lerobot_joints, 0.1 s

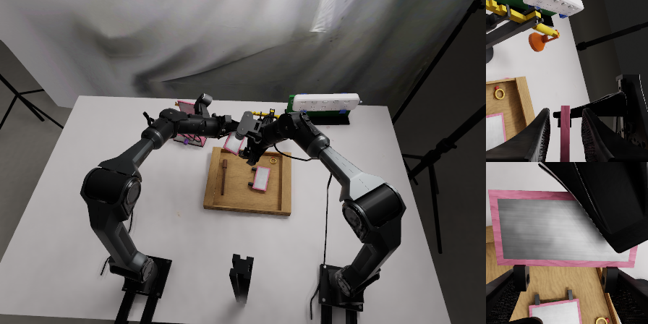R joints 31 102 -87 21 50 -52, 360 3 222, 25 50 -83, 95 -30 11, 72. L joints -7 106 -77 -77 53 35, 401 36 252, 29 -87 -40, -26 -48 84, 25. Camera -119 -6 930, 51 2 -86, 5 -100 0
{"right_j1.pos": 31.4, "right_j2.pos": 101.5, "right_j3.pos": -87.5, "right_j4.pos": 21.0, "right_j5.pos": 50.0, "right_j6.pos": -51.8, "right_grip.pos": 72, "left_j1.pos": -6.5, "left_j2.pos": 106.4, "left_j3.pos": -77.0, "left_j4.pos": -77.1, "left_j5.pos": 53.5, "left_j6.pos": 34.8, "left_grip.pos": 25}

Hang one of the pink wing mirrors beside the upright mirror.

{"right_j1.pos": 31.4, "right_j2.pos": 101.5, "right_j3.pos": -87.5, "right_j4.pos": 21.0, "right_j5.pos": 50.0, "right_j6.pos": -51.8, "right_grip.pos": 31, "left_j1.pos": -6.6, "left_j2.pos": 106.4, "left_j3.pos": -77.1, "left_j4.pos": -77.2, "left_j5.pos": 53.4, "left_j6.pos": 34.8, "left_grip.pos": 20}
